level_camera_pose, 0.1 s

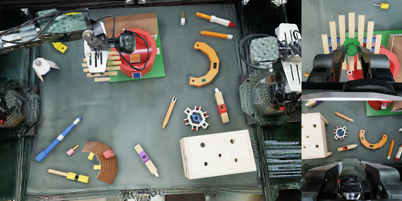R 288 584 210, -24 97 2, -4 -3 100, 38. L -159 732 301, -1 100 0, -7 0 100, 22. Camera 901, 0 97 23, 100 0 0
R572646302476597502496497600038 L460683325499600500493500600022

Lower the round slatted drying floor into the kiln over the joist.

R571651302487599501495498600038 L465680328501600501473499596000
